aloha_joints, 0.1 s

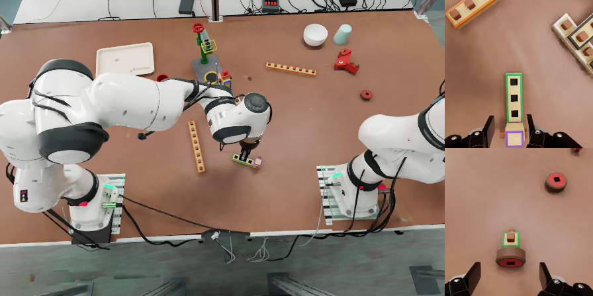R joints -44 -7 -25 -163 41 139 -144, 195 -773 83, 39 32 -86, 64 -77 0, 76. L joints -84 27 5 -108 -5 135 -143, 110 -95 106, 0 1 -100, 92 -39 0, 44. Camera -257 11 1030, 39 -1 -92, -5 -100 -1
[-1.460, 0.467, 0.090, -1.889, -0.086, 2.354, -2.489, 0.50, -0.770, -0.127, -0.428, -2.843, 0.722, 2.427, -2.514, 0.85]

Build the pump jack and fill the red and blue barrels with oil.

[-1.460, 0.471, 0.090, -1.883, -0.087, 2.357, -2.488, 0.49, -0.725, -0.022, -0.411, -2.828, 0.846, 2.479, -2.615, 0.84]
